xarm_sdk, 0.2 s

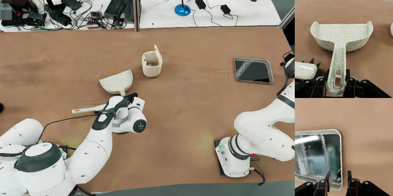R 533 -987 104, 5 38 -92, -13 -91 -39, 33. L 312 90 69, 70 25 -67, 35 -94 1, 28. Camera -173 -12 1133, 43 -3 -90, -4 -100 1
right.set_servo_cartesian([533.0, -986.7, 103.6, -157.3, 0.2, -8.2])
right.set_gripper_position(334)
left.set_servo_cartesian([312.4, 90.1, 69.5, 178.9, -47.7, 21.3])
left.set_gripper_position(284)

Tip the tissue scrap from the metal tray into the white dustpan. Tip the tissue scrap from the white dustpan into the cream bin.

right.set_servo_cartesian([532.9, -986.8, 103.7, -157.4, 0.3, -8.2])
right.set_gripper_position(335)
left.set_servo_cartesian([309.9, 91.6, 71.7, 179.3, -47.2, 20.8])
left.set_gripper_position(4)
